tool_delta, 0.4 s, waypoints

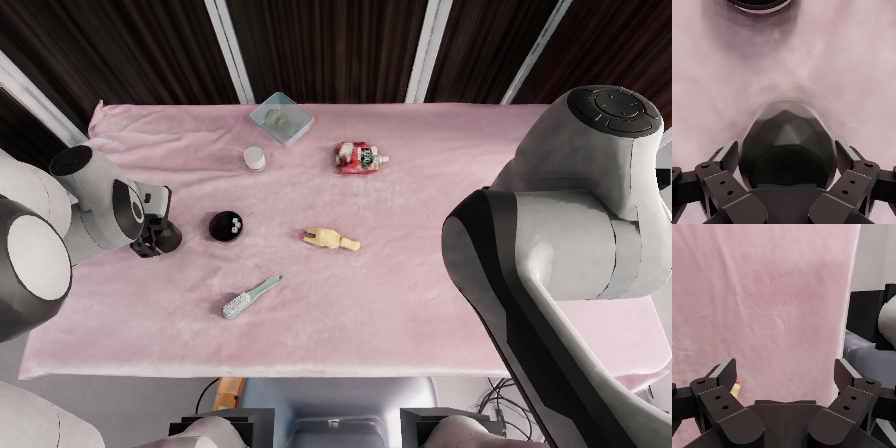R 218 569 195, 0 100 -3, 3 -3 -100, 85. L -444 840 340, 0 100 -1, 4 -1 -100, 85. Camera 869, -2 92 40, 100 2 0

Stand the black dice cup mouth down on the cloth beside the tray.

L506507411500500500501
